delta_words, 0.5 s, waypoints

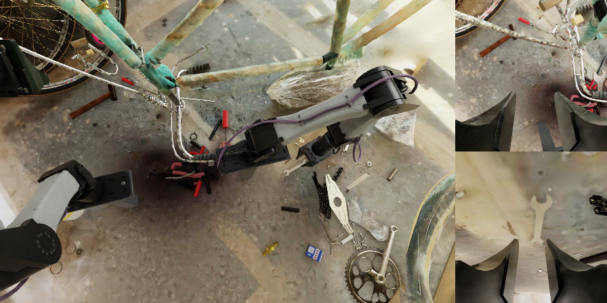R 300 943 252, -10 99 -5, 49 1 -87, 32. L -434 465 315, 2 64 77, 100 -2 -1, 47. Camera 988, 0 96 29, 100 0 0

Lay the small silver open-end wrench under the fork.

R right 11 down 3 tipaway 1 ccw 1 tipright 2 open 1 L right 0 close 1
